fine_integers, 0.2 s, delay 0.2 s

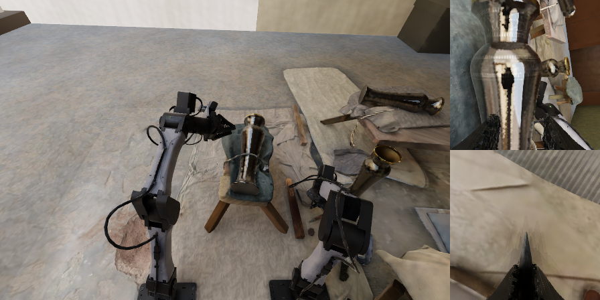R 333 -411 35, 25 -35 -90, -85 -52 -3, 11. L 445 -2 378, 23 -90 -37, -24 -42 88, 33. Camera -115 28 870, 68 -1 -73, -2 -100 0
33297,-41136,3495,25172,-14292,5914,1139,44498,-176,37847,19648,-864,3878,3327

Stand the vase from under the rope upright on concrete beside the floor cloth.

32167,-41856,1479,24852,-14425,5332,0,44964,150,36513,19725,-564,3455,3376
